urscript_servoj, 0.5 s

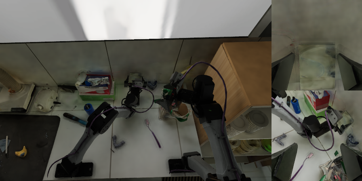R joints 5 63 71 -35 -51 -22, 276 -161 337, 49 83 -28, 86 -50 2, 87. L joints -44 148 90 78 -39 18, 528 -40 125, 96 -5 27, -3 -100 -9, 87. Camera -91 -28 991, 51 -1 -86, -4 -100 0
servoj([0.0896, 1.0961, 1.2387, -0.6090, -0.8935, -0.3924]) # right
rq_move(1) # right
servoj([-0.7665, 2.5828, 1.5724, 1.3607, -0.6836, 0.3206]) # left
rq_move(1) # left

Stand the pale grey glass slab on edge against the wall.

rq_move(0) # right
servoj([-0.8269, 2.4356, 1.4071, 1.4828, -0.7445, 0.3525]) # left
rq_move(0) # left
